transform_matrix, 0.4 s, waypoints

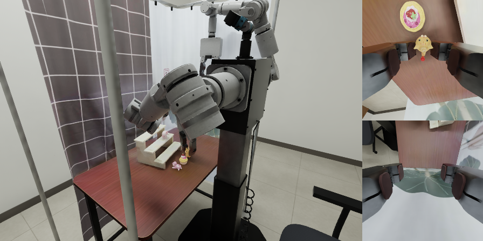R 373 -411 491, 0 4 -100, 100 -1 0, 101. L 319 -71 44, -4 -11 -99, 94 -35 0, 37. Camera -249 797 651, 55 -76 -34, -81 -59 0
right matrix: 0.010 1.000 -0.002 0.373 0.999 -0.010 0.041 -0.411 0.041 -0.003 -0.999 0.491; gripper: 0.101
left matrix: 0.348 0.937 -0.043 0.319 0.930 -0.351 -0.112 -0.071 -0.120 -0.001 -0.993 0.044; gripper: 0.037

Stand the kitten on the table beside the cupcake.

right matrix: 0.010 1.000 -0.004 0.373 0.999 -0.010 0.041 -0.411 0.040 -0.004 -0.999 0.491
left matrix: 0.336 0.941 -0.042 0.320 0.935 -0.339 -0.107 -0.071 -0.115 -0.003 -0.993 0.039
